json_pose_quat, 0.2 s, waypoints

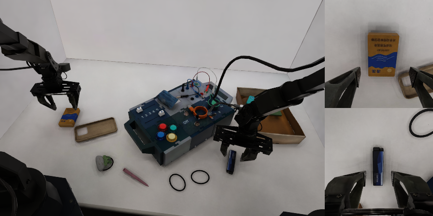R 251 -184 37, 0 0 -100, 21 98 0, 44. L 353 412 67, 0 -1 -100, 12 -99 1, 69. Camera -95 -9 586, 68 10 -72, 14 -99 0
{"right": {"position": [0.251, -0.184, 0.037], "rotation": [0.000, 0.105, 0.994, -0.001], "gripper": 0.044}, "left": {"position": [0.353, 0.412, 0.067], "rotation": [0.003, 0.998, 0.058, -0.001], "gripper": 0.069}}

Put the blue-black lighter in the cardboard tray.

{"right": {"position": [0.249, -0.185, 0.017], "rotation": [-0.002, 0.106, 0.994, -0.001], "gripper": 0.045}, "left": {"rotation": [0.003, 0.998, 0.059, -0.001], "gripper": 0.070}}
